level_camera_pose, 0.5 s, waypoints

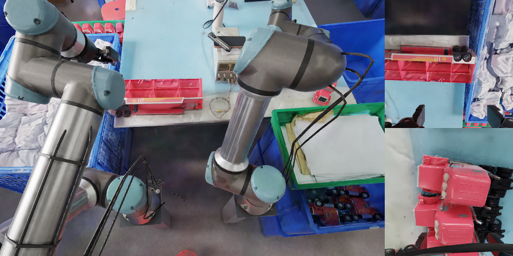R 438 797 812, 35 94 0, -2 0 100, 87. L -298 516 511, -3 88 48, -100 0 -6, 87. Camera 930, -1 88 47, 100 1 0
R610699453535594500498500600087 L425629378497588548400500494087

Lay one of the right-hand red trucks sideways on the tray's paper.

R614711453534594500499500600087
